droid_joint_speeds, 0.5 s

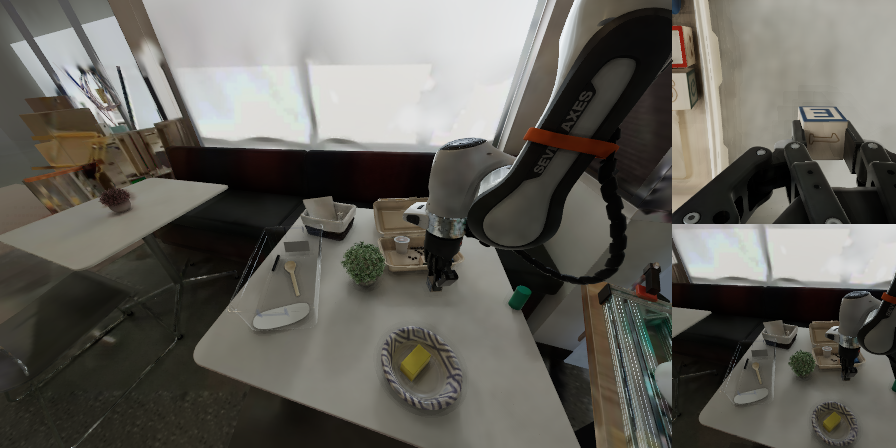R joints -13 20 5 -150 -14 168 -35, 407 -36 68, -4 -2 -100, -65 76 1, 30. Camera 334 401 518, 56 -62 -56, -77 -63 -7

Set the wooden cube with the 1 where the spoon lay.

[0.06, 0.14, -0.07, 0.03, -0.03, 0.11, 0.03, 1.00]
